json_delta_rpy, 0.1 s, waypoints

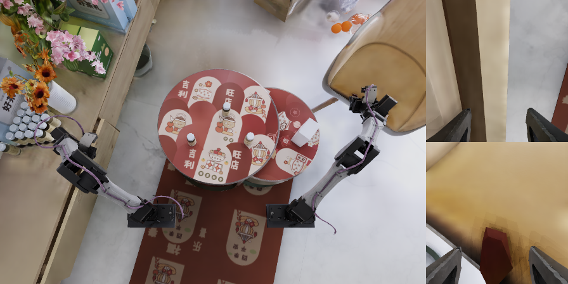R 544 -670 26, 77 0 -64, 0 -100 -1, 56. L 270 633 -13, 2 7 -100, -26 -96 -7, 45. Camera 6 31 1262, 25 0 -97, 0 -100 0

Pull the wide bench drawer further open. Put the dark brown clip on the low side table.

{"right": {"position": {"x": 1.9, "y": 0.9, "z": -13.2}, "rotation": {"roll": 0.2, "pitch": -1.0, "yaw": 0.2}, "grip": 0.63}, "left": {"position": {"x": -1.5, "y": -2.3, "z": -14.9}, "rotation": {"roll": -0.2, "pitch": 0.2, "yaw": 0.1}, "grip": 0.50}}
